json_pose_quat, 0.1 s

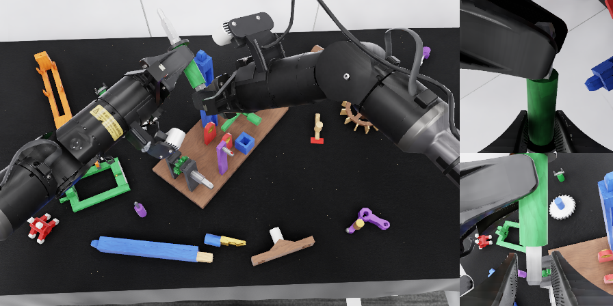R 328 25 262, 32 73 -60, 64 -64 -43, 25. L 371 63 289, 76 -65 -7, 29 43 -85, 20. Camera 2 -3 704, 47 0 -88, -4 -100 -2
{"right": {"position": [0.328, 0.025, 0.262], "rotation": [0.340, -0.857, -0.257, -0.290], "gripper": 0.025}, "left": {"position": [0.371, 0.063, 0.289], "rotation": [0.441, -0.115, 0.721, -0.522], "gripper": 0.020}}

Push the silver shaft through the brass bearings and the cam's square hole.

{"right": {"position": [0.328, 0.027, 0.259], "rotation": [0.339, -0.857, -0.259, -0.289]}, "left": {"rotation": [0.441, -0.114, 0.722, -0.521], "gripper": 0.000}}
